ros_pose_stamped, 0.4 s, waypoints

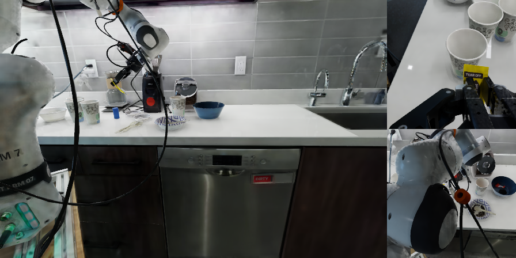R 459 -343 201, 33 70 -64, 89 -45 -3, 15. Camera -554 -136 301, 78 -52 -34, -56 -83 -2
pose: {position: {x: 0.4589, y: -0.3434, z: 0.2007}, orientation: {x: -0.773, y: -0.469, z: -0.357, w: 0.234}}
gripper: {position: 0.0147}

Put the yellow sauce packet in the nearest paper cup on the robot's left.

pose: {position: {x: 0.4670, y: -0.3269, z: 0.2074}, orientation: {x: -0.758, y: -0.467, z: -0.387, w: 0.239}}
gripper: {position: 0.0000}
